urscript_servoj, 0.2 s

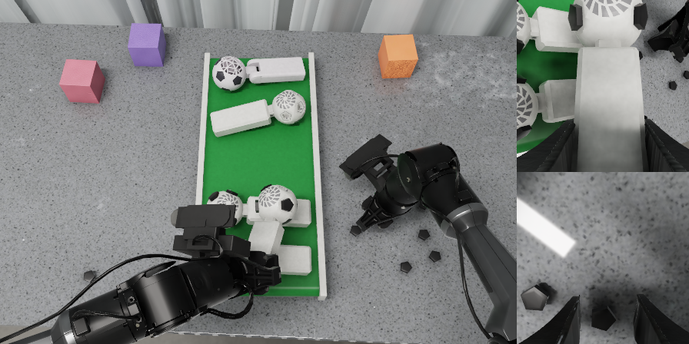R joints 16 95 -72 2 64 -21, 316 -200 30, 10 5 -99, 65 -76 3, 36. L joints -64 76 -68 10 48 -69, 181 13 159, 41 -50 -76, -13 -86 49, 44. Camera -1 0 850, 42 2 -91, 3 -100 -1
servoj([0.2725, 1.6554, -1.2520, 0.0388, 1.1092, -0.3738]) # right
rq_move(162) # right
servoj([-1.1132, 1.3306, -1.1864, 0.1811, 0.8314, -1.2048]) # left
rq_move(143) # left

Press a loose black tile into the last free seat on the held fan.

servoj([0.2655, 1.6404, -1.2470, 0.0354, 1.1670, -0.3870]) # right
rq_move(160) # right
rq_move(255) # left
